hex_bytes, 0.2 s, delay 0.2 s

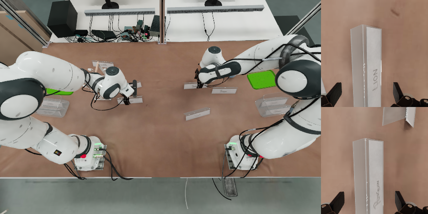R 290 896 545, -1 100 -1, 7 -1 -100, 88. L -257 896 409, 1 100 -1, 7 -1 -100, 89. Camera 936, -1 94 35, 100 1 0

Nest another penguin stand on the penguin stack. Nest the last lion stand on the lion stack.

8018058358008008000008047FF835800800800005
